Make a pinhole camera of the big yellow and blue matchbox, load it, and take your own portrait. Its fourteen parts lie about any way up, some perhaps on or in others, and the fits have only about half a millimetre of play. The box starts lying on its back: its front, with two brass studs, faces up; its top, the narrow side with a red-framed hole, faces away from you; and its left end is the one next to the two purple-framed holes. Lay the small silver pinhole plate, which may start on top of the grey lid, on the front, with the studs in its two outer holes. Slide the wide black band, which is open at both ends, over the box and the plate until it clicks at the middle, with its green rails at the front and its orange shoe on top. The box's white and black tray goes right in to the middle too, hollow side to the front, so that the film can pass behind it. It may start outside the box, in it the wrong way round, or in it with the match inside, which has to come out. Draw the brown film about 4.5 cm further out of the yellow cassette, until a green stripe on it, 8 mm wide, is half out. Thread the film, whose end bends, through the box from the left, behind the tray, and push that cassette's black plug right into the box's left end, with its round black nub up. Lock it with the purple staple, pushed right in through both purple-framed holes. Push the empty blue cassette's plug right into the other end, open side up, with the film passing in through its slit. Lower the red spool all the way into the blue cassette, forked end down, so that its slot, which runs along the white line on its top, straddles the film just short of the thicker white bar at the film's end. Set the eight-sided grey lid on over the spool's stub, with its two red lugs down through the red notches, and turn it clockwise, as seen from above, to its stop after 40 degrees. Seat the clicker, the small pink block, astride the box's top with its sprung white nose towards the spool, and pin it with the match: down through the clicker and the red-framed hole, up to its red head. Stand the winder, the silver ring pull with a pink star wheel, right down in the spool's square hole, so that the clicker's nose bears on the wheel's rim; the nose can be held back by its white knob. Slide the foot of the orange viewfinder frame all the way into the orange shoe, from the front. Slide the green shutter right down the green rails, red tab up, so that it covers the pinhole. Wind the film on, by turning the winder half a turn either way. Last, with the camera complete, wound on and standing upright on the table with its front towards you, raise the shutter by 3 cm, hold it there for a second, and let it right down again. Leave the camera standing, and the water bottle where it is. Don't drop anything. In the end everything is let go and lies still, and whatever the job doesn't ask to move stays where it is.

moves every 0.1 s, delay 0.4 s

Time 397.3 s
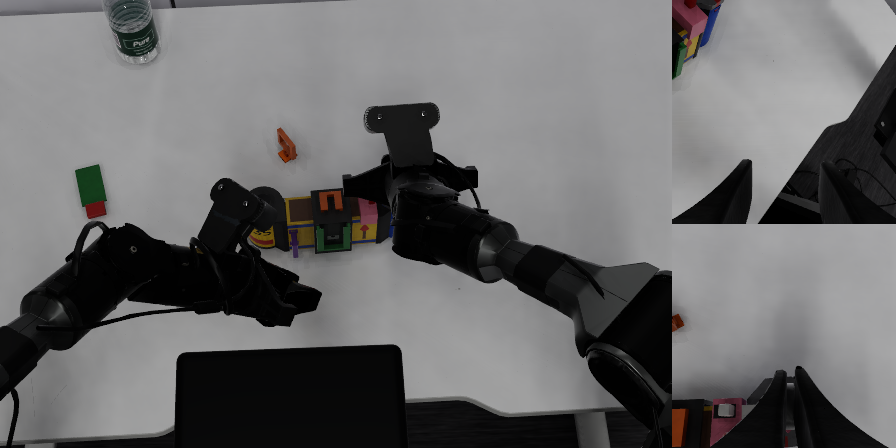C563 R518751394496570571600499507004 L492742350572568517559453434034

R500508498
R500508498
R500507499
R501507499
R501507499
R500506499
R500506499
R500505499
R500505499
R501506499
R501505499
R501505499
R500505499
R500505499
R501505499
R501505499
R500500499
R499495500
R499490501
R500486501
R501486501
R503487501
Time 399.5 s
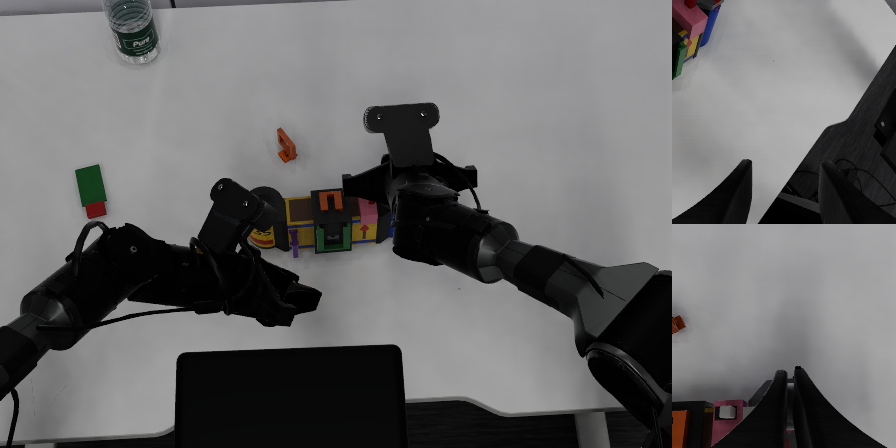C563 R518751395495570571600499508003 L492742350572568517559453434034

R503487502
R503487502
R503487502
R502488502
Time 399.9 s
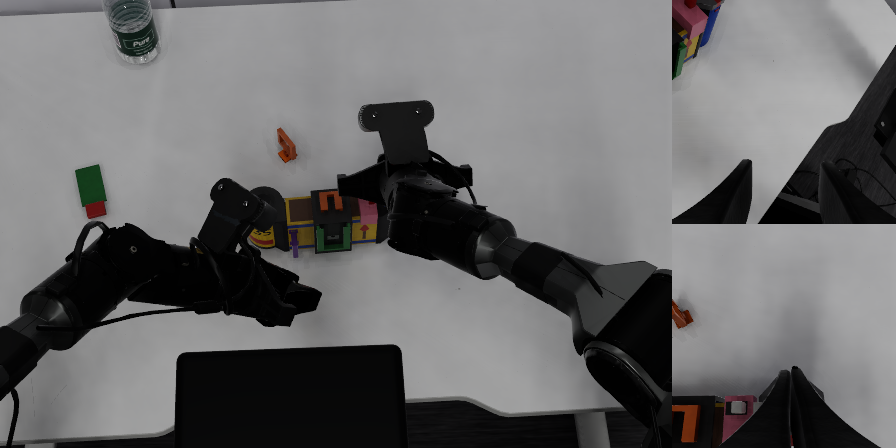C563 R516751394494572569600500509000 L492742350572568517559453434034

R500489502
R499491502
R499493501
R500495501
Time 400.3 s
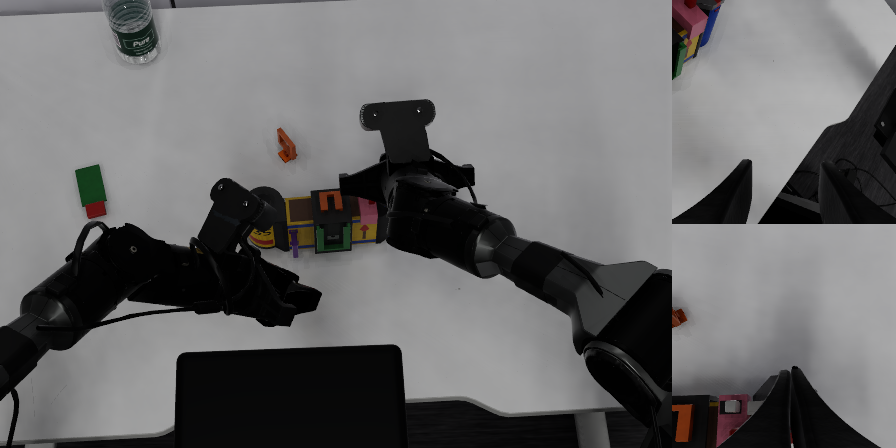C563 R517750394496573569600498507000 L492742350572568517559453434034

R500497501
hold
hold
hold
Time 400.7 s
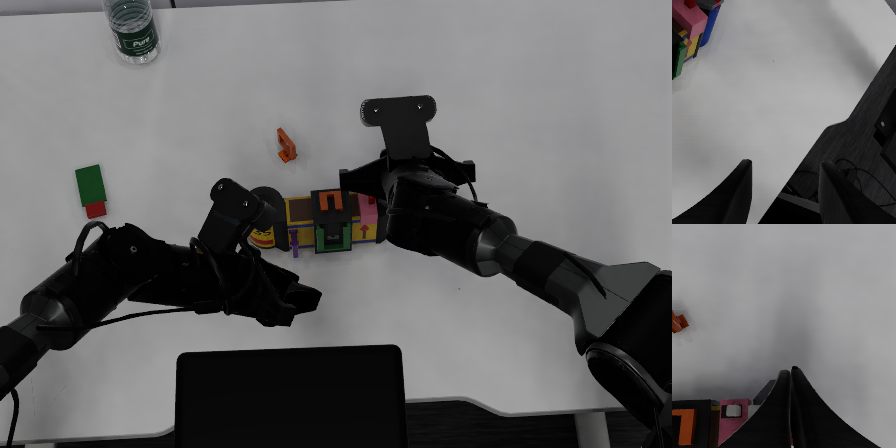C563 R517748395496572570600499507000 L492742350572568517559453434034

hold
R512499491498498500514
R524498482496497500512
R532500477495496499508
R535502476494496499512
R535502475494495500512
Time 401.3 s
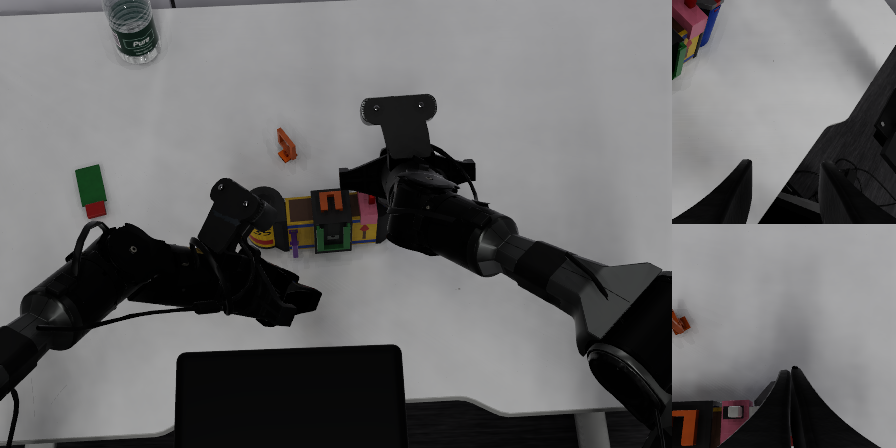C563 R517748394496572570600499508002 L492742350572568517559453434034

R533502476494495500506
R533502475494495500513
R534501475494495500512
R533501476494495500506
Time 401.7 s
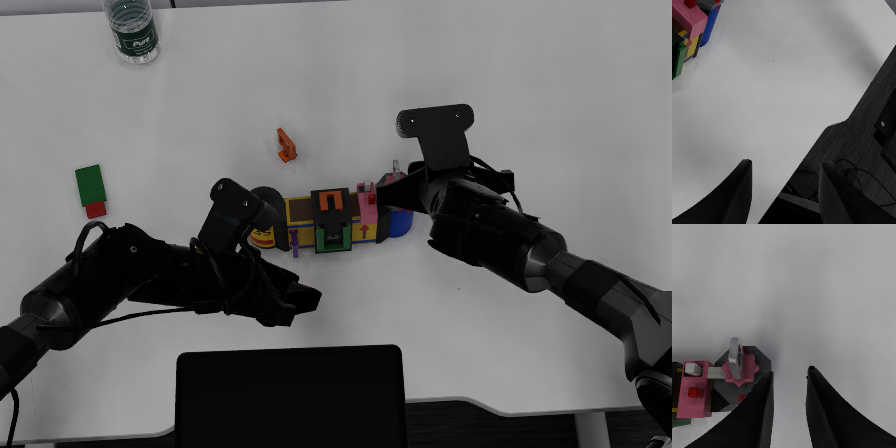C563 R528746388494575566599498511019 L492742350572568517559453434034

R533501476494495500513
R534502474494495499513
R534503474493496499506
R535503473493496499513
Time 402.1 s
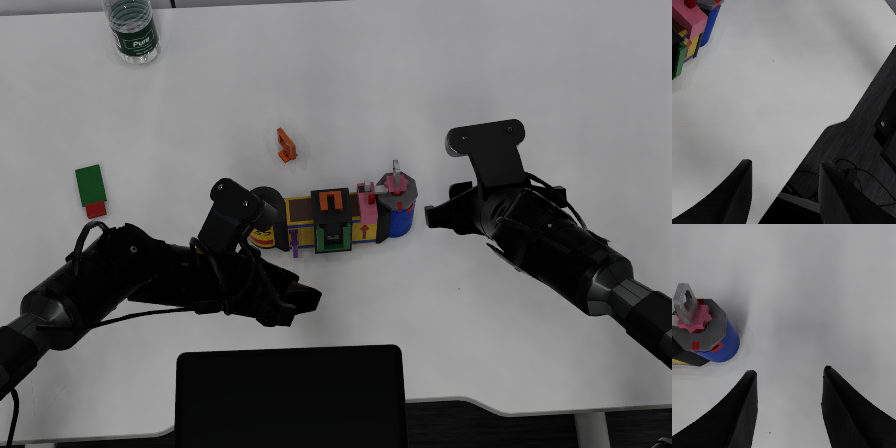C563 R541744379491579560598498517034 L492742350572568517559453434034

R535503473493496499512
R533503474493496499506
R522504481494497499500
R518504484495497499513
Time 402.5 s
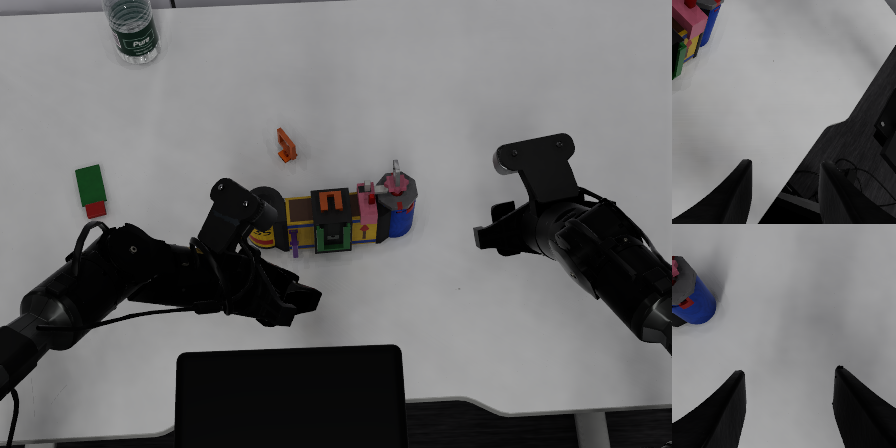C563 R553743372488583555597499522052 L492742350572568517559453434034

R516504485495498500513
R516504486496498500506
R513504487496499500500
R511505489496499500500
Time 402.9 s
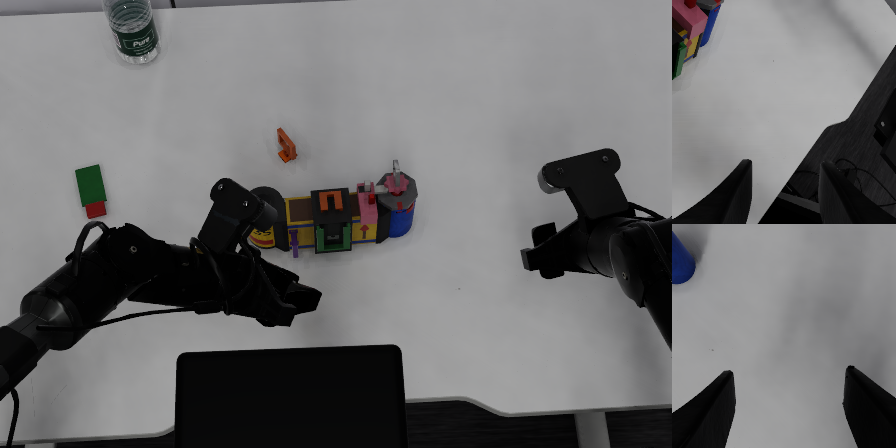C563 R561742366488585551596498527060 L492742350572568517559453434034

R509505491497500501500
R508505492497500501500
R507504493
R507504493497500501500
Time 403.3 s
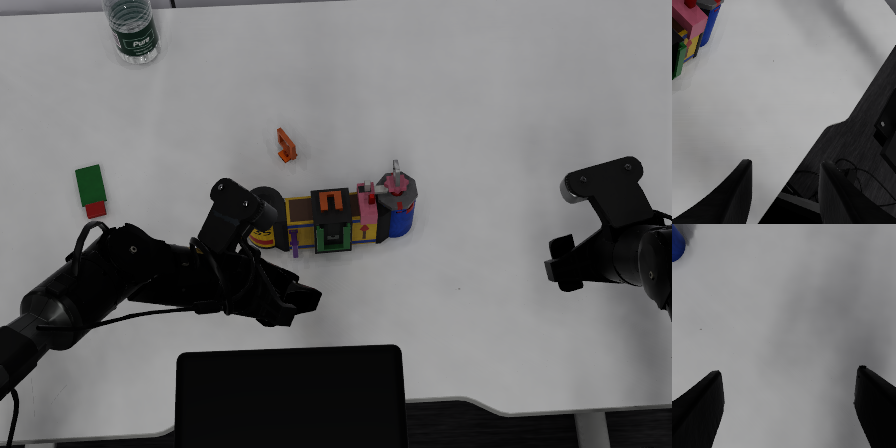C563 R567741362487587548596498529069 L492742350572568517559453434034

R507504493
R504504495
R501504497
R500504498
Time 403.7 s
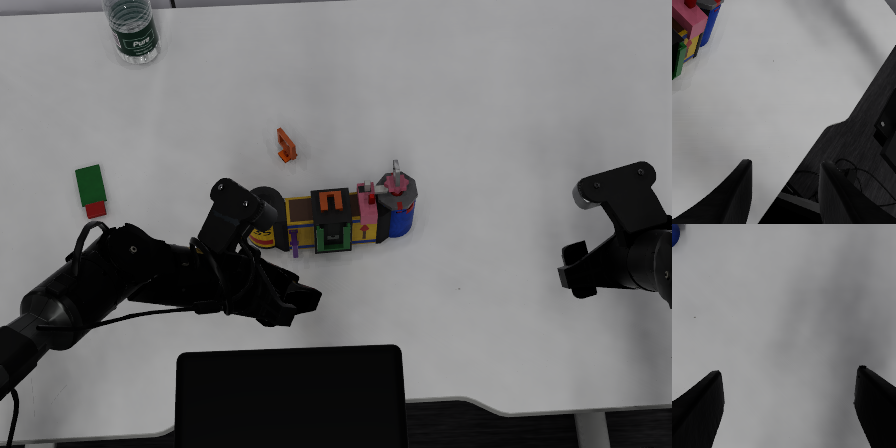C563 R569741360487588547595498530069 L492742350572568517559453434034

R500504498
R500504498
R500504498
R500504499
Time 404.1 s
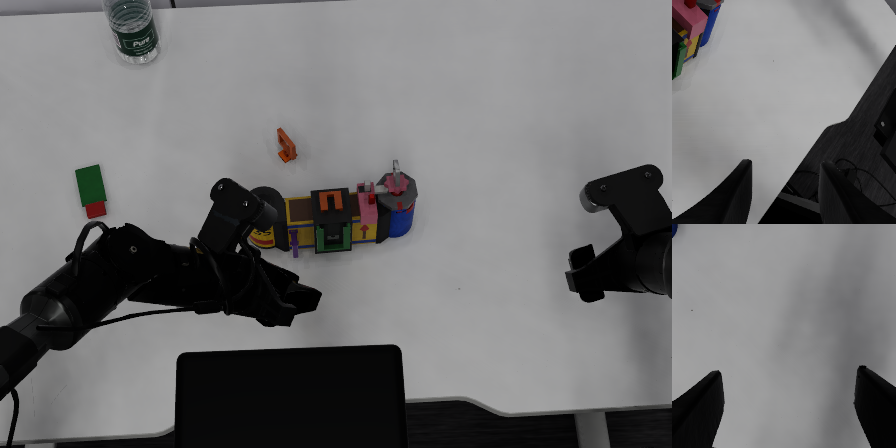C563 R570741360487588546595499530069 L492742350572568517559453434034

R500503499
hold
hold
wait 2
L485501501501497503506
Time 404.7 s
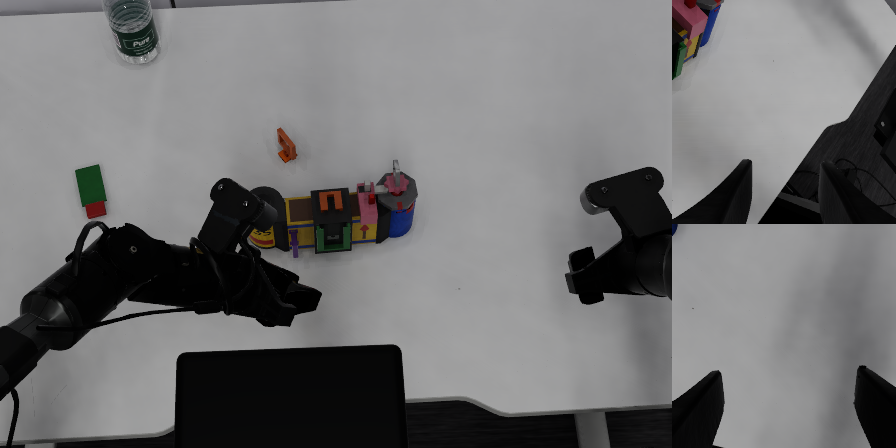C563 R570742359486588545595500530069 L492742350572568517559453434034

L470501503501493507506
L461502504501490509500
L458503504501490510507
L456503504501490511507
L458503503501490511500
L457503503501490511507
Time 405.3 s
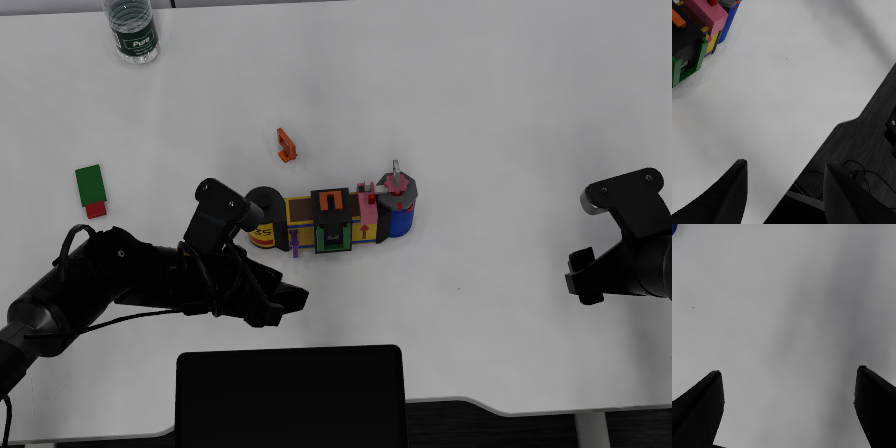C563 R570742359486588545595500530069 L485741351567571522566458437039

L456503504500489511506
L457503504500489510500
L456502504501489510507
L455502504501489510507
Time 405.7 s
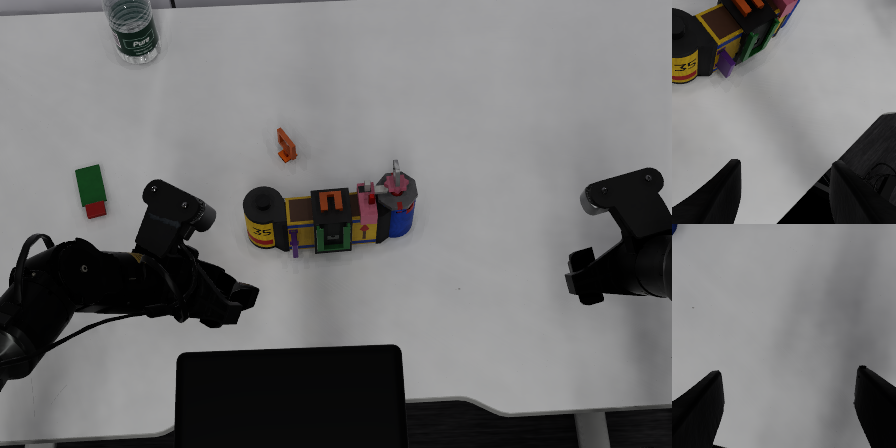C563 R570742359486588545595500530069 L472742352557577529575466444047

L457502503501490510500
L457502503501490511507
L457502503501490511507
L459502504501490510500
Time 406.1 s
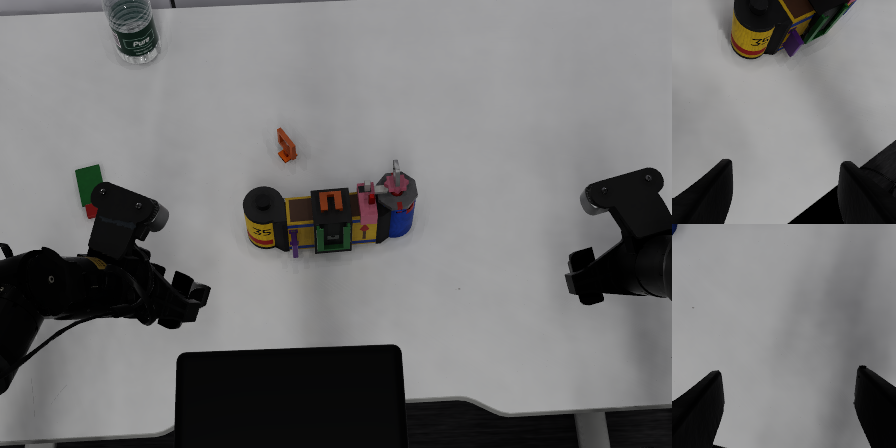C563 R570742359486588545595500530069 L458742353544583536585475454056

L471502503500493507500
L476501502500494506507
L479500502501495505507
L480499503501495505500
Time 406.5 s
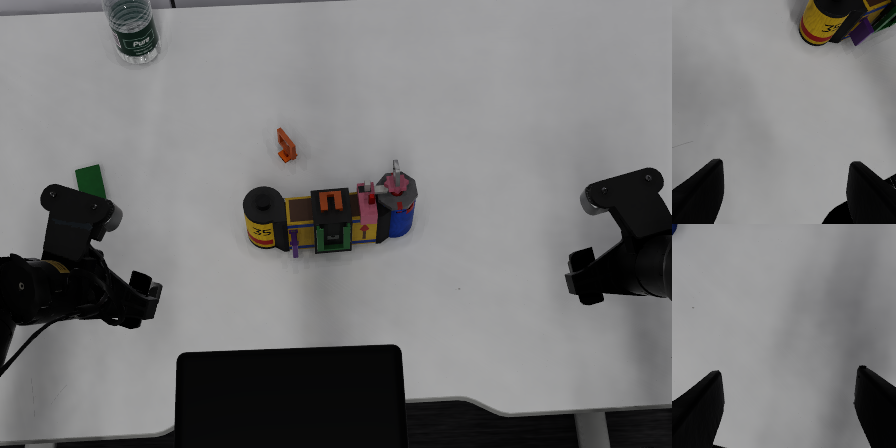C563 R570742359486588545595500530069 L442743354527587542593488465064

L482499503501496504500
L485499502501496503500
L488499502501497503500
L489499502501498503500
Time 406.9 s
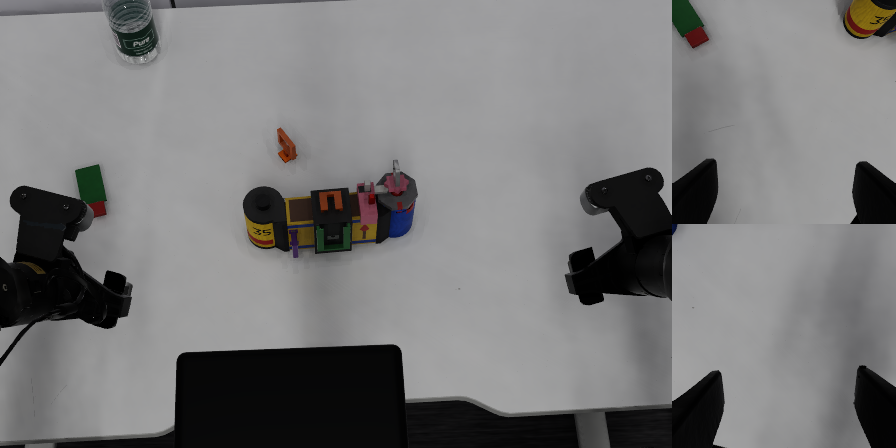C563 R570742359486588545595500530069 L435743354519588543595493471070

L490499502501498503500
L490499503501498503500
L491498503501498503500
L493498503
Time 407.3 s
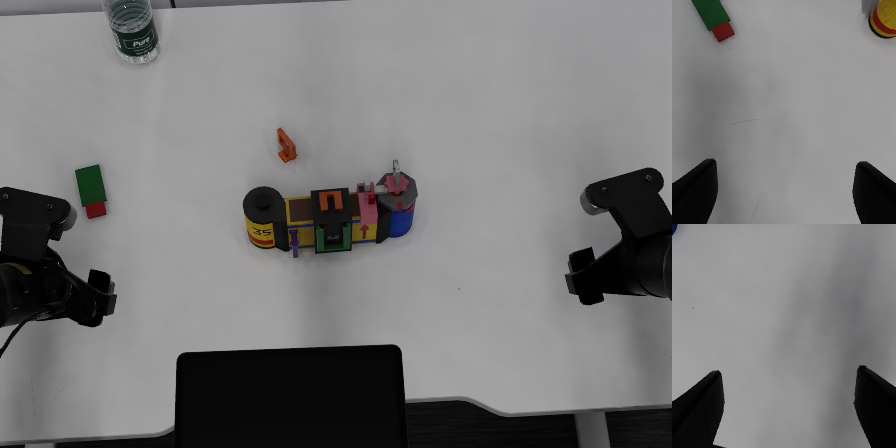C563 R570742359486588545595500530069 L431743354516589543597496475070

L496498503
L498497503
L498497503
L498497503
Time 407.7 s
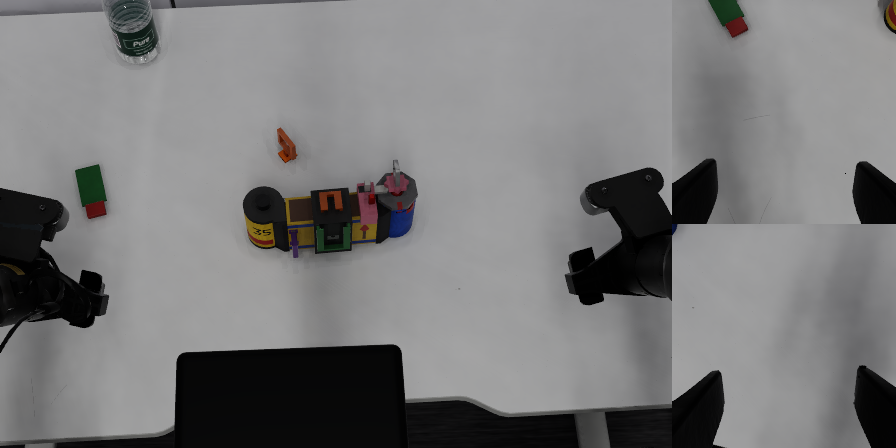C563 R570742359486588545595500530069 L428744354512589543597498476070

L499497503
L499498503
L499498503
L499498503
L500498502
L500499502
hold
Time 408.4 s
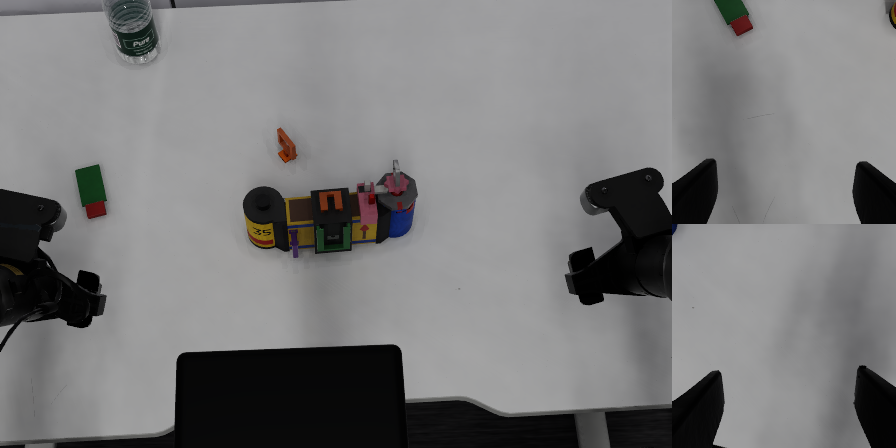C563 R570742359486588545595500530069 L428744354511589543597499477070

hold
hold
hold
hold
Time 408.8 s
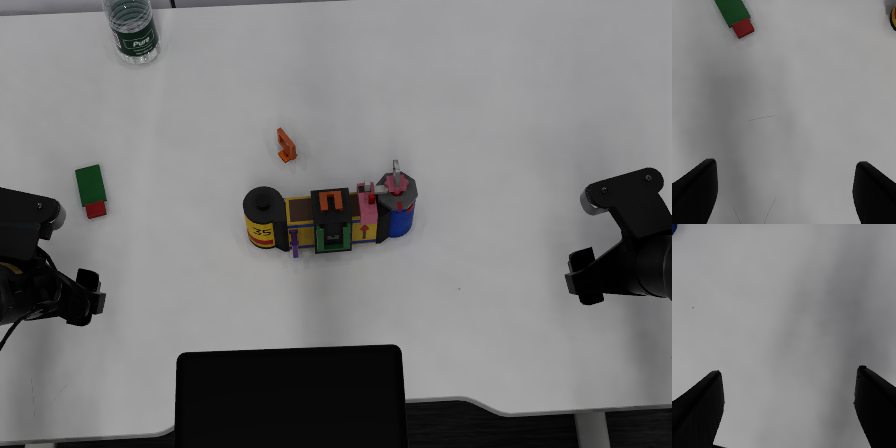C563 R570742359486588545595500530069 L427743354511589544597499477070

R488500508499501500492 L508505505501506499500
R475501516499502500492 L515509510501511498500
R468500521500503500495 L520512513501515498500
R468498524501504499490 L524515513500517498500
R466497525501504498490 L526516513500518498500
R467496525501504498495 L525515512501517497500
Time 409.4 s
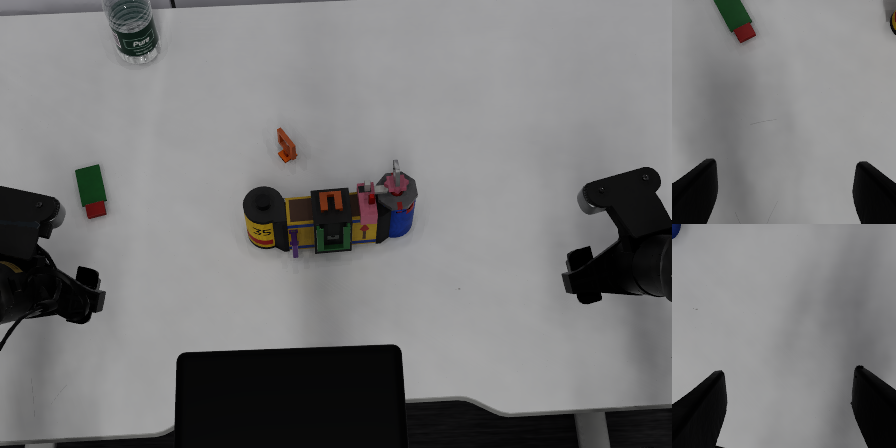C563 R567743360485589544596501529062 L428743356513588546596500474070

R466496525501504499490 L526515513501517497500
R465497525501504499491 L527515514501517497500
R466497524501504499495 L526514513501516498500
R465497524501504499490 L526513514501517498500
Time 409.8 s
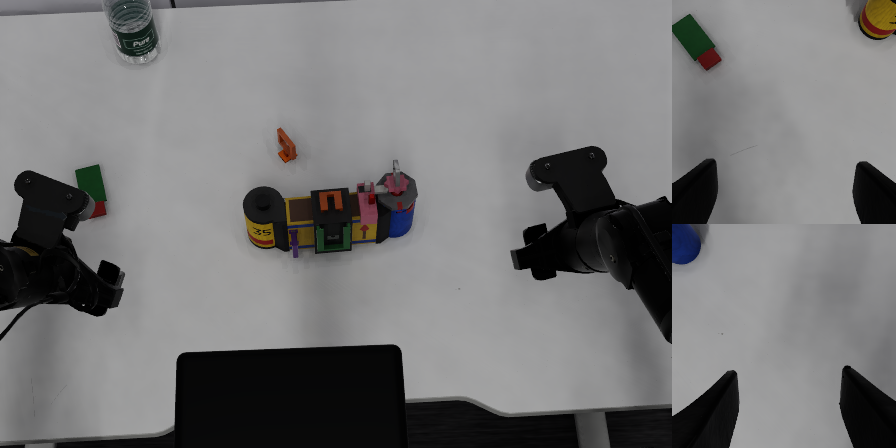C563 R555744367489590542597500525053 L435748361522587543590499456070

R465497524501504499490 L526513514501518497500
R467497522500504499495 L525513513501517497500
R467497521499504498490 L526513513501517497495
R467498521499503497490 L526514513501517497495
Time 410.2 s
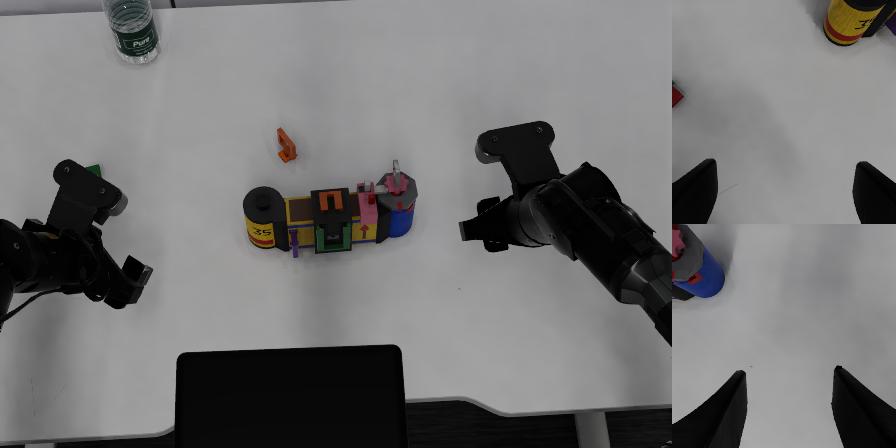C563 R543745374491590542598500520040 L442752366531586540581498441070

R468498520499503497495 L525513512501517497500
R468498520499504498490 L526513512501517497500
R467497520499504498491 L527513511501518497500
R469497519499504498495 L526513509500517497500
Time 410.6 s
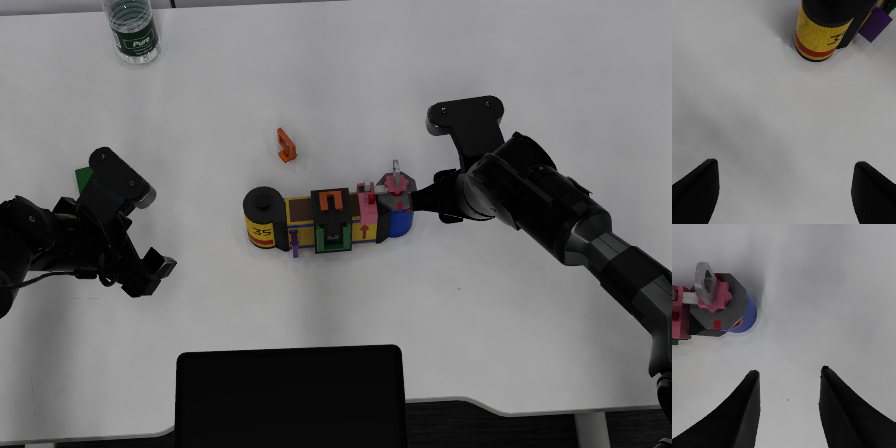C563 R531745382493591542599500516027 L449756371540585535569497427066

R481497511500502497500 L530515511500519497500
R493497504 L534517512500523496500
R500496499 L527512506499518497500
R501495499 L526511504499517497500
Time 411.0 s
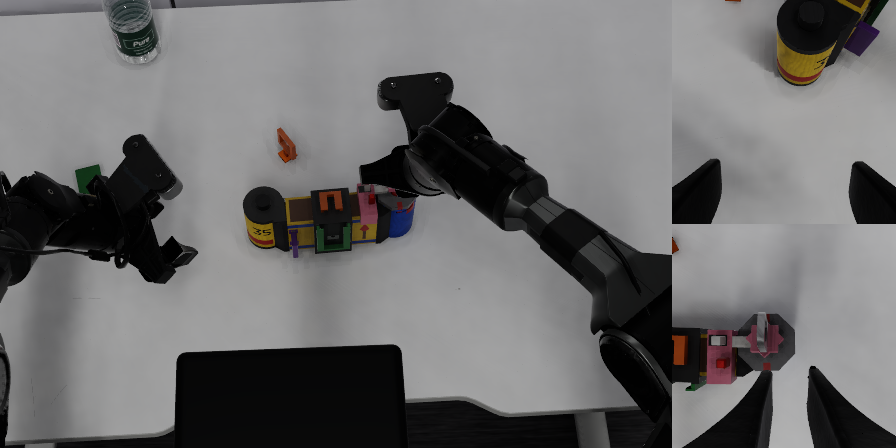C563 R519746389495591540599500512018 L455760377547583530555499417066

R501495499 L525511504499516497500
R501495499 L525512504499517496500
R501496500 L519509499498512497500
R501498500 L517506498498510497500
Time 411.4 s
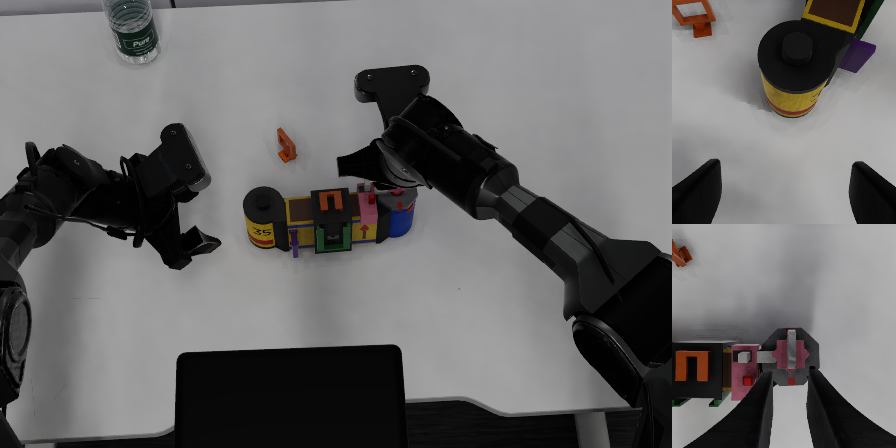C563 R517746390496592540599499512018 L462764382552582523540501408066

L517506498498510497500
L516506498498510497500
L515506497497509497500
L514505496497508497500
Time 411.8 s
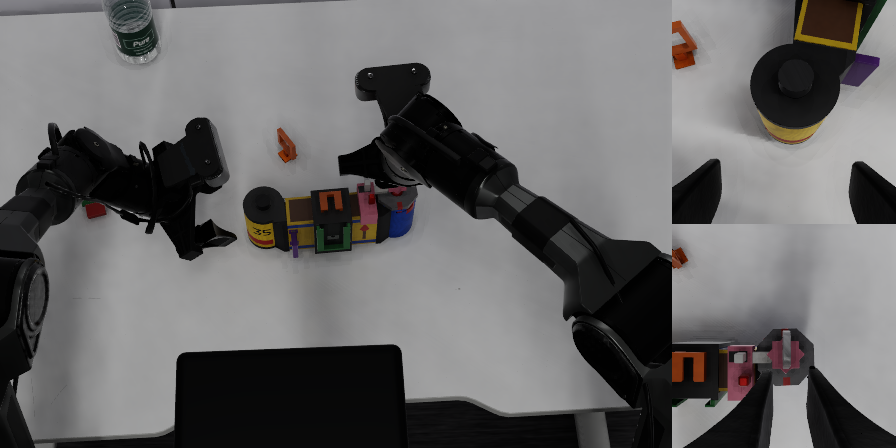C563 R517745390498591541599498511018 L467767386556581517527502404066

L513505495497508498500
L513505495498509498500
L512505495498508498500
L509504493497507498500
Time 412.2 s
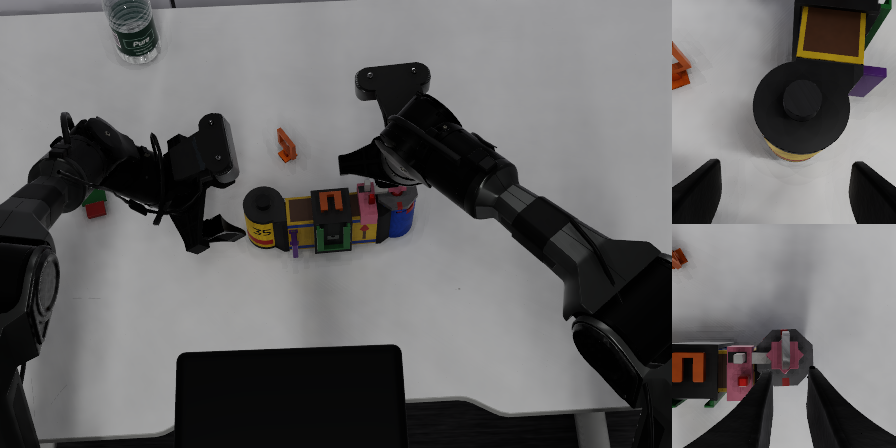C563 R517745390498591541599497511018 L470769388558581514521502402066

L507503492497505498500
L506502491497504499500
L505502491497503499500
L505502491497503499500
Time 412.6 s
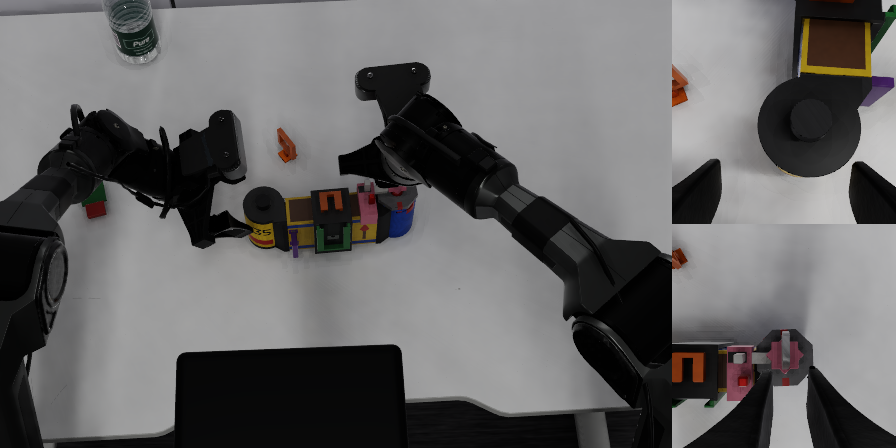C563 R517745390498591541599497511017 L472770390559580511515502401066

L505502491497503499500
L504502492497503499500
L502502495
L501501497
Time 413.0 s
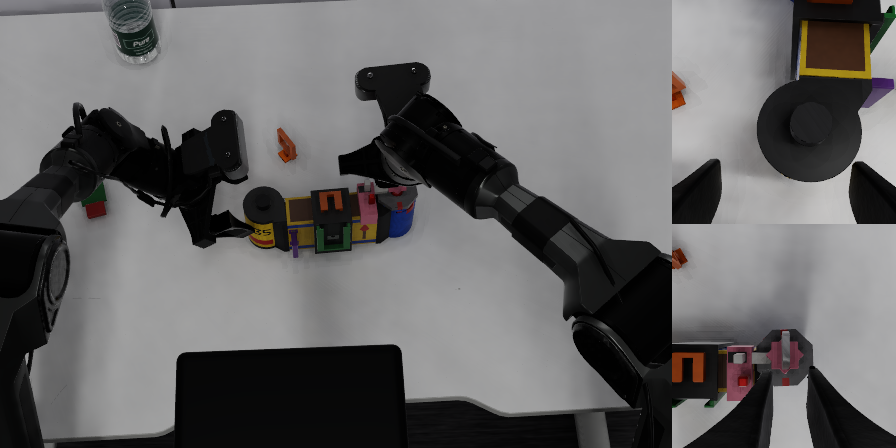C563 R517745390498591541599497511017 L473770390559580510514502401066

hold
hold
hold
L504507501
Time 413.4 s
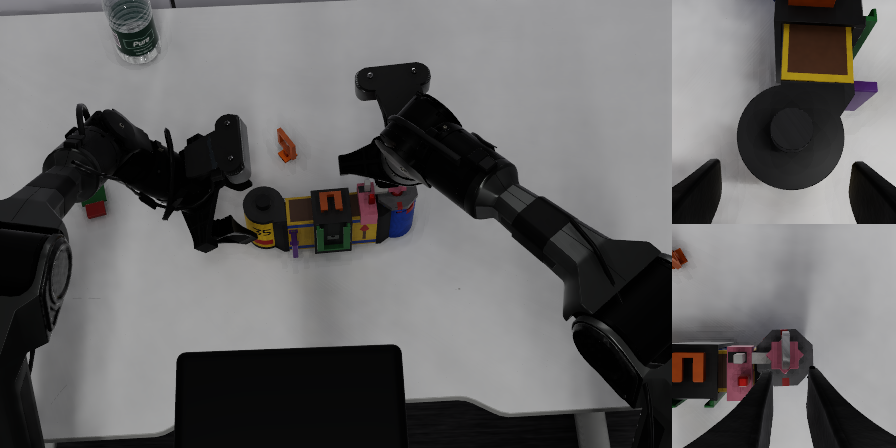C563 R517745390498591541599497511017 L474770388560580506512499401066

L508512501
L508513501
L508512503
L506510505
L506510504502498500500
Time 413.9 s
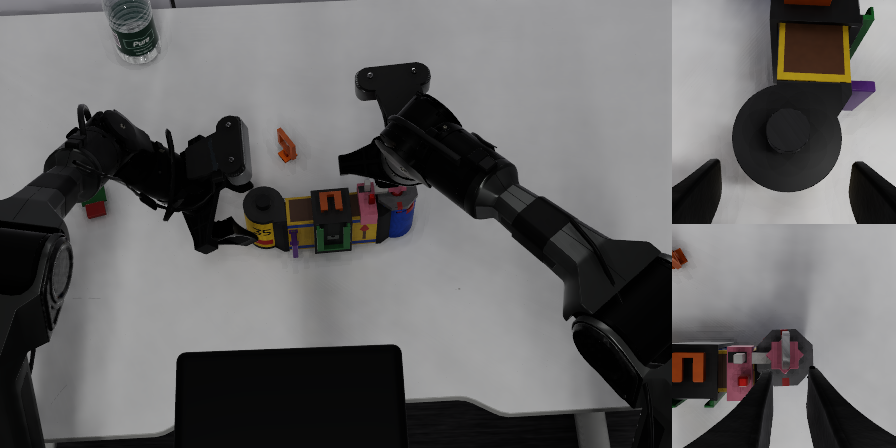C563 R517745390498591541599497511017 L475772387560580505510498401066

L505509504
L504509504
L504510503
L504510502
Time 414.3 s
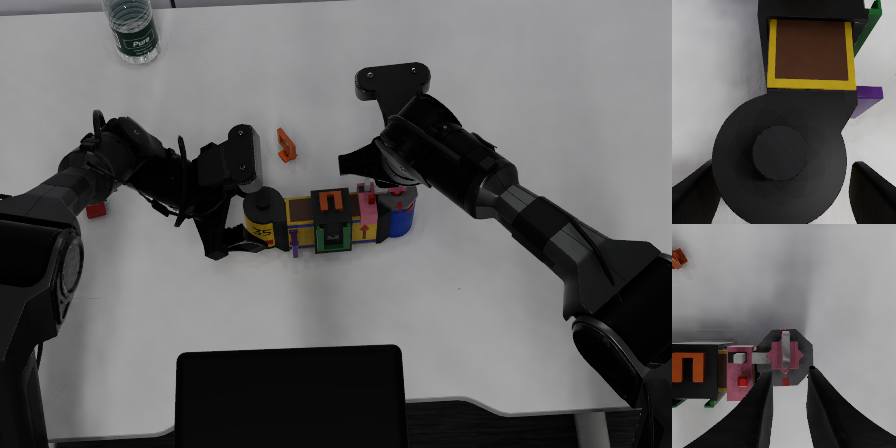C563 R517745390498591541599497511017 L477775387560580504509499400066

L503508502
L501505502
L500503502
L499502502
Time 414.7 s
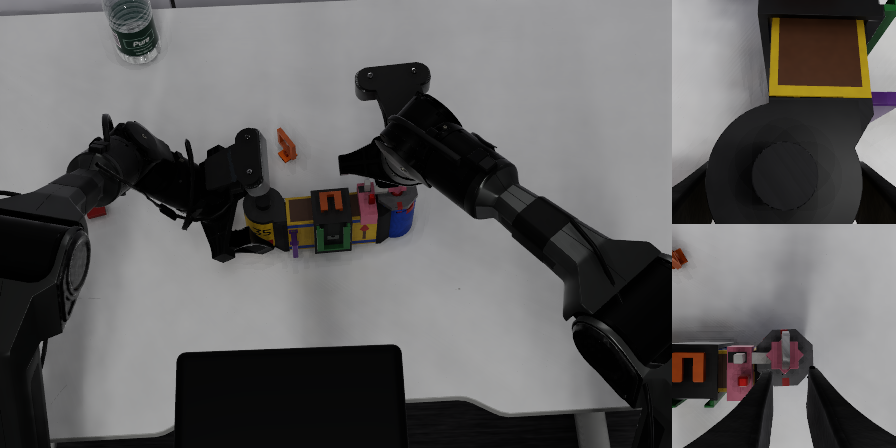C563 R517745390498591541599497511017 L479778388560579505509500400066

L499502502
L499502501
L499502500
hold
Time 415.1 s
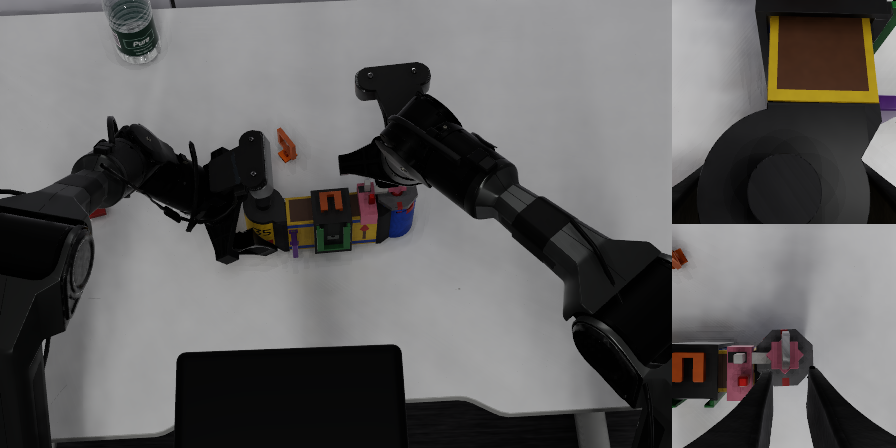C563 R517745390498591541599497511017 L480779388560579505509500400066

hold
L500501500500500500472
L500500500500500500472
L500500500500500500485
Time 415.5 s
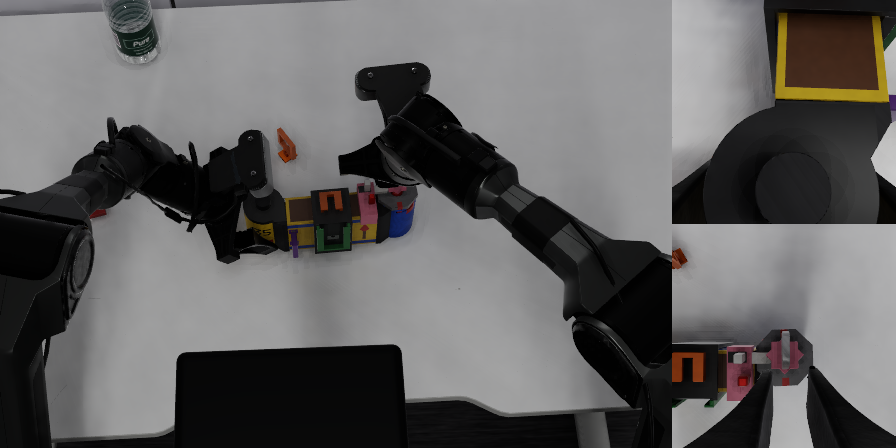C563 R517745390498591541599497511017 L480779388560580507511500401066

L500500500500500500489
L500500500500500500489
L500500500500500500489
hold
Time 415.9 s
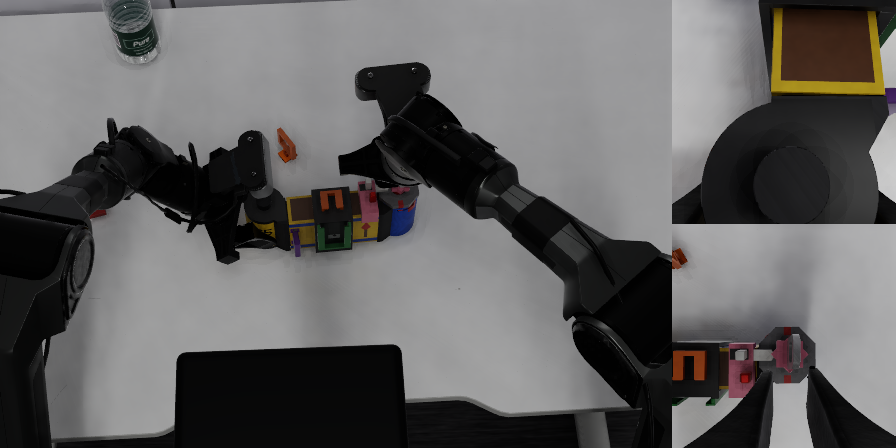C563 R517745390498591541599497511017 L480779388560580507511500401049

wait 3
R495506503500499504492
R492510506501498506492
R489513508502498508500
R492509508501499507500
R493508508501499506490
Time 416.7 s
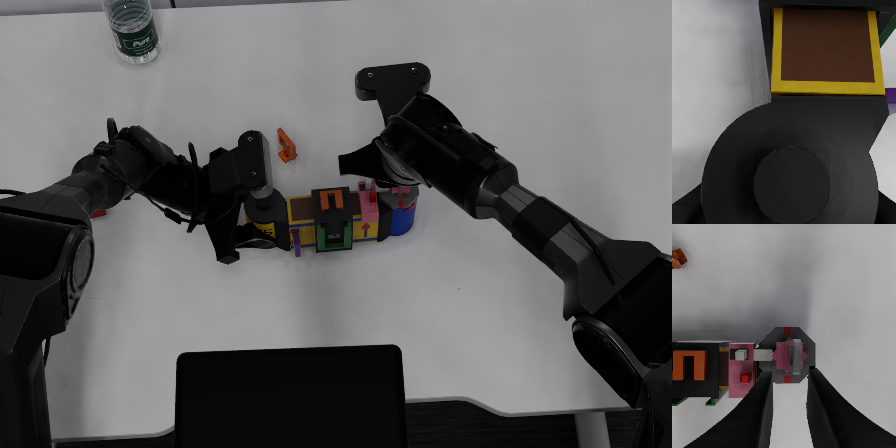C563 R517746390498591541599497511014 L480779388560580507511500401049

R494509508500499505490
R493511507500499505500
R494512507500499505500
R494512507500499505500
